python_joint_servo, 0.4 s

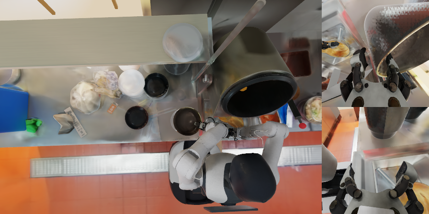R joints -162 76 90 -111 -7 11 -65, 262 -49 73, 12 94 -33, 99 -12 0, 121. L joints 108 79 -134 -117 110 -42 51, 318 129 289, 11 25 -96, 28 92 27, 54. Camera 367 400 1579, 7 0 -100, -3 -100 0
right.servo_j([-2.825, 1.325, 1.572, -1.932, -0.113, 0.191, -1.132])
right.gripper.move(0.121)
left.servo_j([1.893, 1.372, -2.331, -2.048, 1.917, -0.725, 0.889])
left.gripper.move(0.054)

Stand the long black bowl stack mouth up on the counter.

left.servo_j([1.891, 1.373, -2.329, -2.048, 1.915, -0.723, 0.889])
left.gripper.move(0.000)
